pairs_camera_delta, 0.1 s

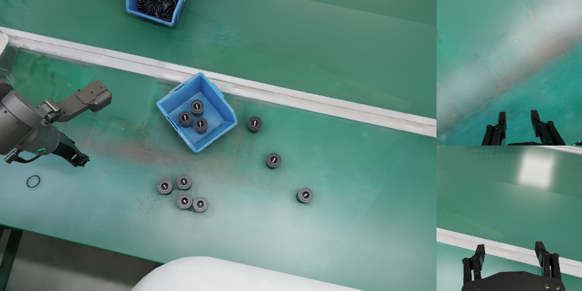R 445 -61 737, -3 -62 79, 100 -6 -1, 72. L -286 11 852, 6 17 98, 71 68 -16, 36. Camera 903, 0 -25 -97

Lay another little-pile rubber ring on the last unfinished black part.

L: position x=-29 y=+15 z=+2 rotation rx=-1.4 ry=-0.1 rz=+2.6 grip=-1
